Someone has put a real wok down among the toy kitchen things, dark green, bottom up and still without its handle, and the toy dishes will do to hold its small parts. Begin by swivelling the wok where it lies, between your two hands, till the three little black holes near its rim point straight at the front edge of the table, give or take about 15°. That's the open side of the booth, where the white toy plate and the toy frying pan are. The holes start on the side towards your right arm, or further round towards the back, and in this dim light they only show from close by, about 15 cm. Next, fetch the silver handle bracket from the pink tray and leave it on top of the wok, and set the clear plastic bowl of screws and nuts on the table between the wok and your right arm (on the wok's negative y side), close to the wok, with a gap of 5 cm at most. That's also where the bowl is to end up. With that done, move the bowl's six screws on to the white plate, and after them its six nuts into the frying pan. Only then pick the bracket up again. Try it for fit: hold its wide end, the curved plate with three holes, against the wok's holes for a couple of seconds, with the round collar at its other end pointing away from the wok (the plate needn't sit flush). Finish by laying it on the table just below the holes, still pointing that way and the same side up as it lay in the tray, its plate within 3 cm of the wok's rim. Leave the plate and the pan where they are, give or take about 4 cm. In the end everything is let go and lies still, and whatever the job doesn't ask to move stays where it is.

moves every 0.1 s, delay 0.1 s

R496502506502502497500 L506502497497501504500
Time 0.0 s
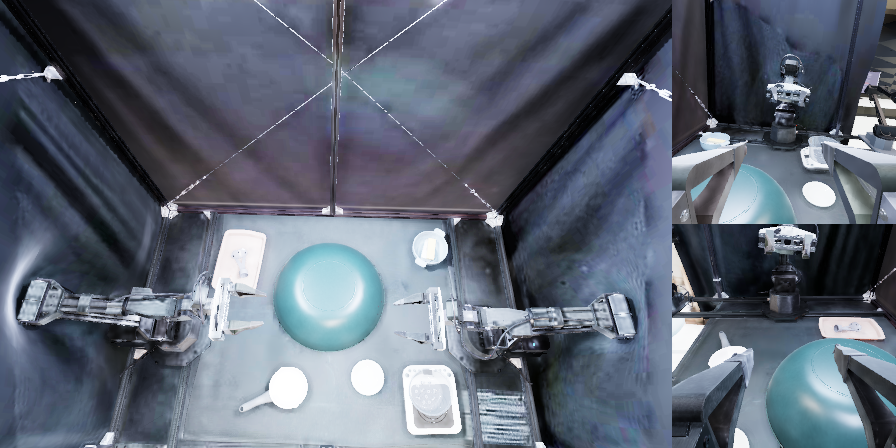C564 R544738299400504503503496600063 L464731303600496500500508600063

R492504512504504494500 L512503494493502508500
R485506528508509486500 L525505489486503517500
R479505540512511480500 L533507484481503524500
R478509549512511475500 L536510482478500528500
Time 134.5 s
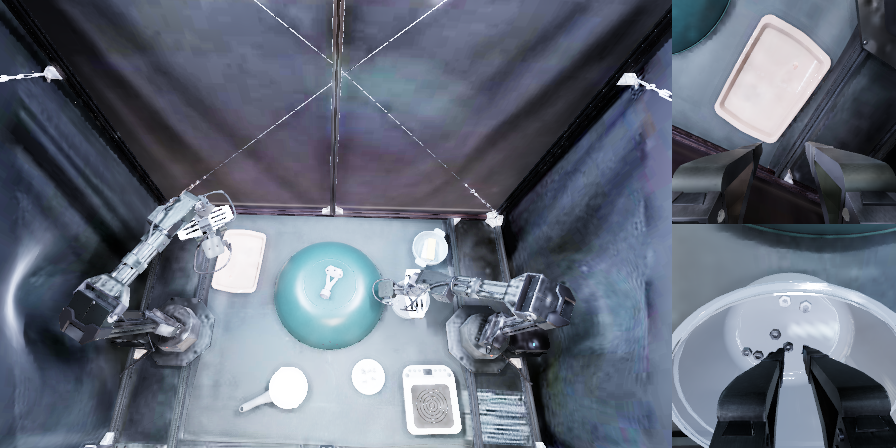C564 R570805326500600499502501600011 L418758363500600502589499546035

R501504498500501499495
R501503499500501499495
R501503500
R502503500
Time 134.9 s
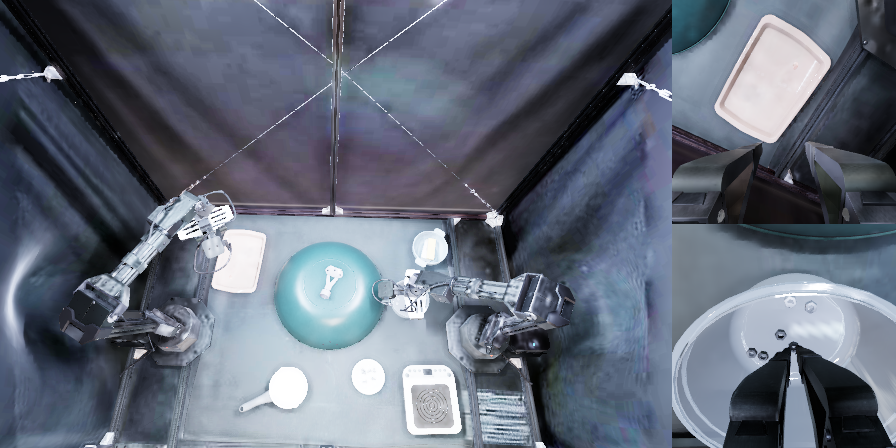C564 R569805326500600499503501600001 L418758363500600502589499546035

R502503500
R502504500
R502504500
R502503500
R501503500
R502503500
R502504500
R502504500
R502504500
R501503500
R501503500
R502503500500500499516
R502504500500500499516
R502504499500500499512
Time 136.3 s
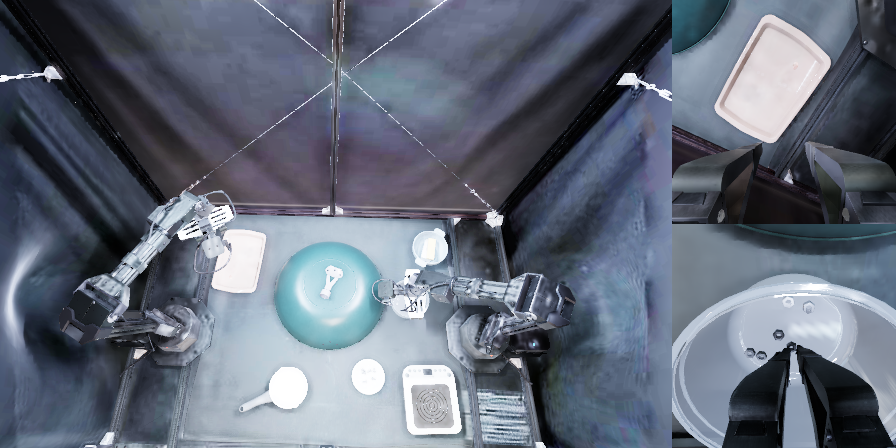C564 R569805326500600500503500600008 L418758363500600502589499546035

R502504497
R502504496
R502504496
R502504496
R502504496
R502504496
R502504496
R503500497
R503495496
R502489495
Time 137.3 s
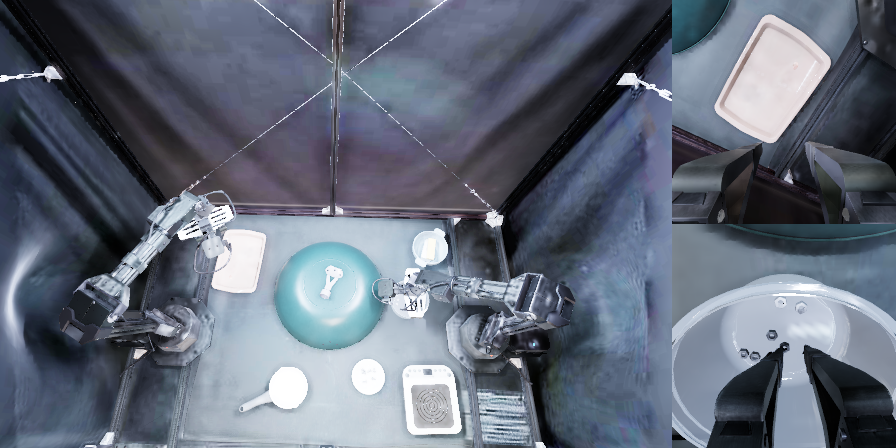C564 R570805327500600500503500600015 L418758363500600502589499546035

R501484494
R497492494
R495503495
R495509497
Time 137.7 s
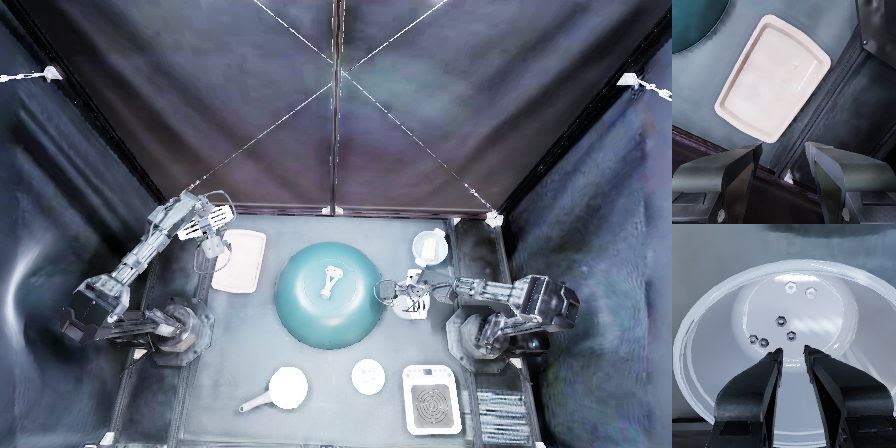C564 R571803325502600499503501600015 L418758363500600502589499546035

R498513498
R500510498
R500505498
R500502498
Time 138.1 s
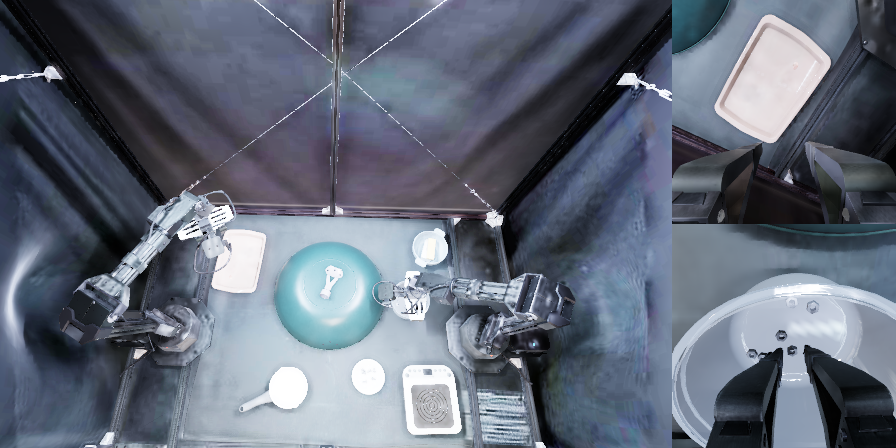C564 R570806325501600500502500600015 L418758363500600502589499546035

R500502498
R500502498
R500502498
R501502498
R500502498
R500502498
R501502497
R500502497
R500502498
R501502497
R501502498499500499495
R500502497499500499495
R500502497499500500494
R501502497499500499495
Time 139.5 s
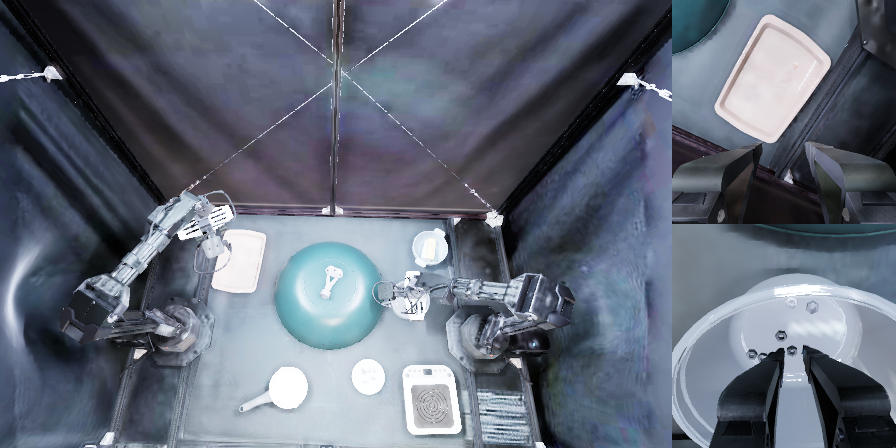C564 R570806325501600500503500600012 L418758363500600502589499546035

R501502497499500499495
R502502497499500499495
R502503497499501499495
R501502497499501500495
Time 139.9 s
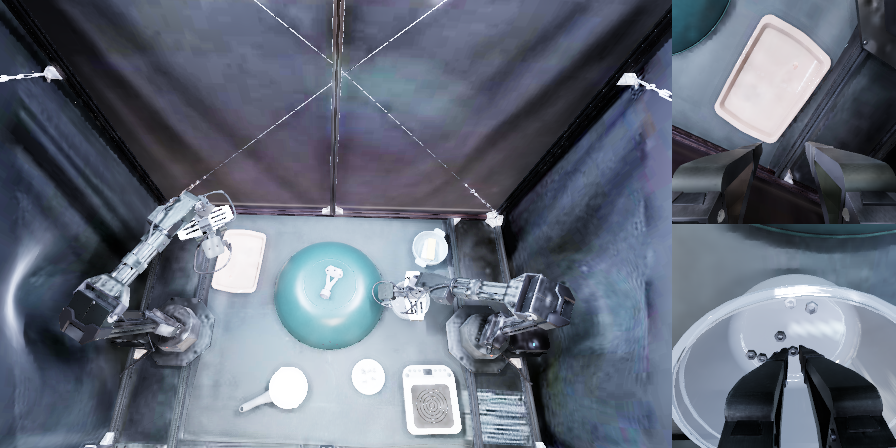C564 R570806325501600500503500600007 L418758363500600502589499546035

R501502498499501499495
R502502498499501499506
R501502497
R501502497
R502502498
R501502498
R502503497
R501502497
R502502497
R501495497
R501487498
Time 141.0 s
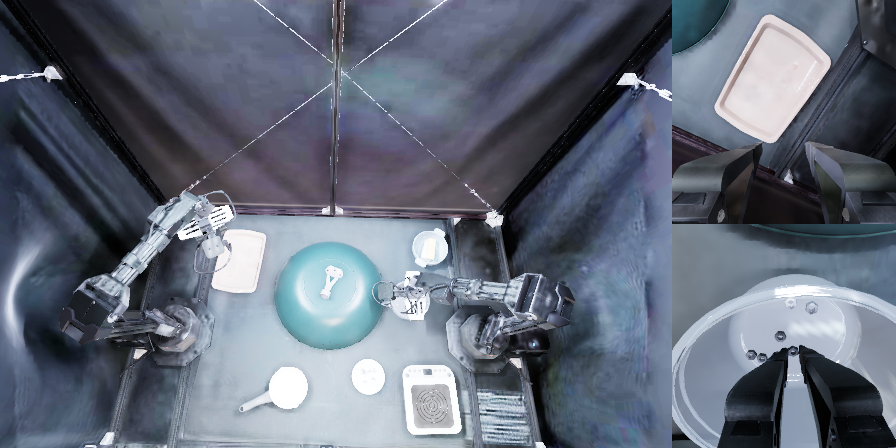C564 R570806324501600499503501600007 L418758363500600502589499546035

R499463500
R494440503
R487434500501500503500
R481437496501499504500
